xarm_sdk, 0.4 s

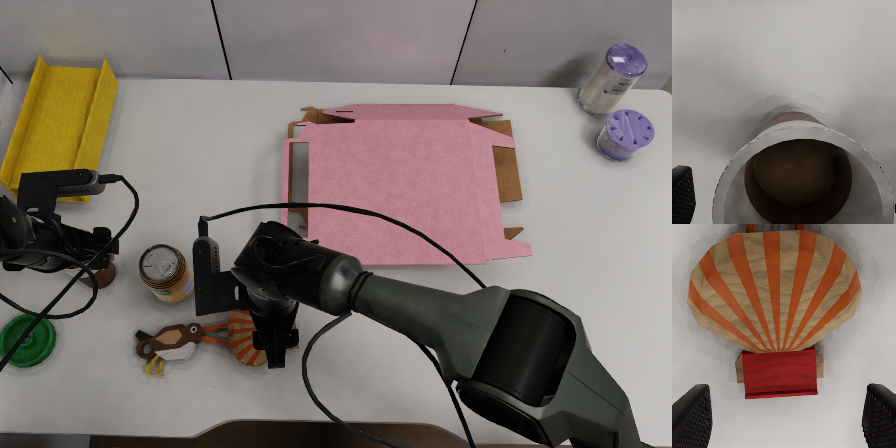R 220 83 86, 2 7 -100, 99 11 3, 64. L 305 362 90, 26 0 -97, 3 -100 0, 86. Camera 10 5 863, 40 -1 -91, 0 -100 1
right.set_servo_cartesian([220.2, 82.6, 86.1, 178.4, -3.8, 96.3])
right.set_gripper_position(548)
left.set_servo_cartesian([304.9, 362.4, 90.1, 179.9, -14.9, 1.7])
left.set_gripper_position(733)

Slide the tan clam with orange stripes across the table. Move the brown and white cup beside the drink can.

right.set_servo_cartesian([220.5, 70.6, 85.8, 180.0, 0.0, 97.8])
right.set_gripper_position(538)
left.set_servo_cartesian([304.8, 362.4, 90.1, 179.8, -14.9, 1.7])
left.set_gripper_position(724)
